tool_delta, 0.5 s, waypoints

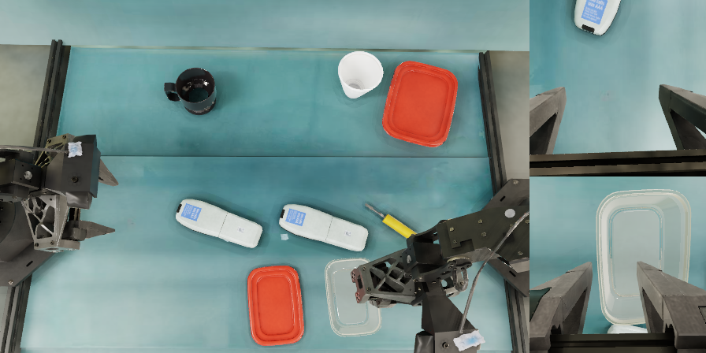R 185 757 29, -18 95 -27, -98 -21 -7, 32. L -230 678 159, 46 89 1, 2 0 -100, 66. Camera 835, 0 96 29, 100 0 0

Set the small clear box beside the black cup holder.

R483480517500479499499 L500500500500500500501
